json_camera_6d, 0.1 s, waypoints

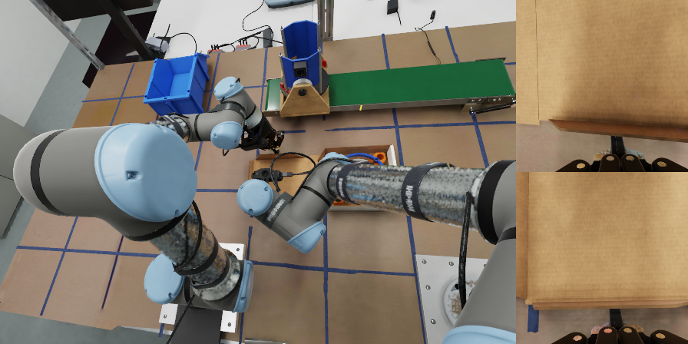R 57 117 854, 23 22 95, 97 -4 -23, 0. L 66 -75 941, 48 51 71, -87 16 47, 0. Camera 859, -22 -41 -89
{"right": {"position": [0.057, 0.117, 0.854], "rotation": [0.016, -0.975, 0.219, 0.974, -0.035, -0.226], "gripper": 0.000}, "left": {"position": [0.066, -0.075, 0.941], "rotation": [-0.129, 0.845, -0.519, -0.867, 0.158, 0.472], "gripper": 0.000}}

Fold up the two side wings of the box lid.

{"right": {"position": [0.055, 0.123, 0.846], "rotation": [0.017, -0.975, 0.222, 0.974, -0.034, -0.224], "gripper": 0.000}, "left": {"position": [0.065, -0.085, 0.940], "rotation": [-0.131, 0.848, -0.514, -0.870, 0.150, 0.470], "gripper": 0.000}}
